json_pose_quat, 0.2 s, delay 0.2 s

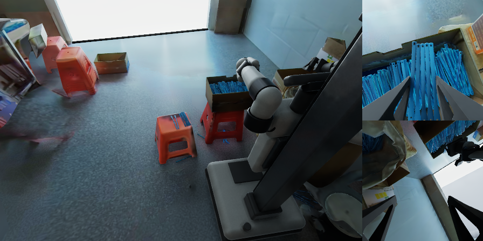R 283 -261 803, 77 3 -64, 33 84 43, 89. L 597 -61 560, 58 -15 -80, -26 -97 0, 43. Camera -487 498 1375, 67 -8 -74, -12 -99 0
{"right": {"position": [0.283, -0.261, 0.803], "rotation": [0.402, 0.250, 0.871, 0.131], "gripper": 0.089}, "left": {"position": [0.597, -0.061, 0.560], "rotation": [0.040, 0.941, -0.125, 0.313], "gripper": 0.043}}

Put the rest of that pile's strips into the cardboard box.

{"left": {"position": [0.599, -0.072, 0.559], "rotation": [0.042, 0.939, -0.128, 0.317], "gripper": 0.041}}
